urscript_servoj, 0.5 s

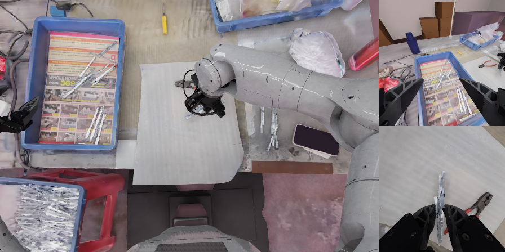R joints -23 -64 -11 -81 2 19 59, 386 -51 49, -7 11 -99, 84 54 0, 17. L joints 106 -70 -139 -113 9 37 -75, 361 410 247, 77 -30 -57, -36 -93 -1, 79. Camera 147 1 866, 21 0 -98, -2 -100 0
servoj([-0.3944, -1.1137, -0.1975, -1.4094, 0.0380, 0.3370, 1.0338]) # right
rq_move(199) # right
servoj([1.8511, -1.2177, -2.4203, -1.9711, 0.1551, 0.6526, -1.3169]) # left
rq_move(0) # left

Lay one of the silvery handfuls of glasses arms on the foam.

servoj([-0.4265, -1.1756, -0.1630, -1.3931, 0.0744, 0.4842, 1.0082]) # right
rq_move(255) # right
